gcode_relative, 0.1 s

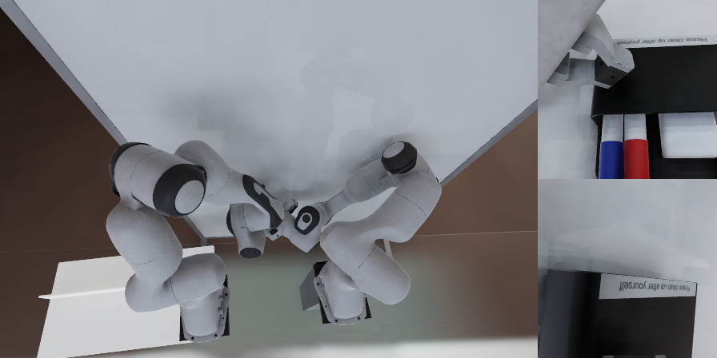R 333 7 165, 74 66 -9, -67 73 -13, 0. L 322 24 250, 86 -12 -49, 12 99 -4, 29. Camera -128 4 1289, 46 -3 -89, -11 -99 -2

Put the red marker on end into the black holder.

T1 G91 G1 X-2.7 Y-3.9 Z3.5
T2 G91 G1 X-1.2 Y2.3 Z3.9 A0.1 B2.0 C0.4 S28.7
